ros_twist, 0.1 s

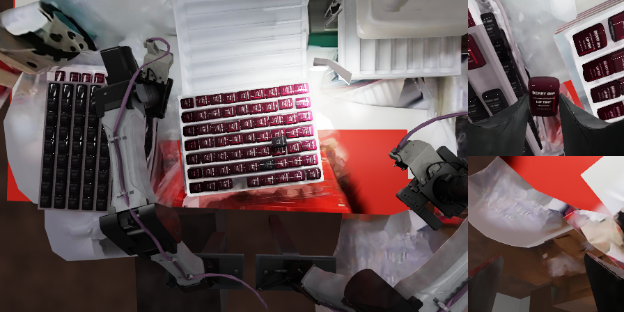R 228 -395 281, -2 1 -100, 73 -68 -2, 87. L 459 248 174, 30 -6 -95, -30 -95 -3, 30. Camera 295 -2 939, 4 6 -100, 0 -100 -6

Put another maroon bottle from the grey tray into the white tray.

right_twist: {linear: {x: 0.000, y: 0.000, z: 0.000}, angular: {x: 0.00, y: 0.00, z: 0.00}}
right_gripper: {position: 0.087}
left_twist: {linear: {x: -0.056, y: -0.132, z: 0.010}, angular: {x: 0.09, y: 0.07, z: -0.46}}
left_gripper: {position: 0.025}
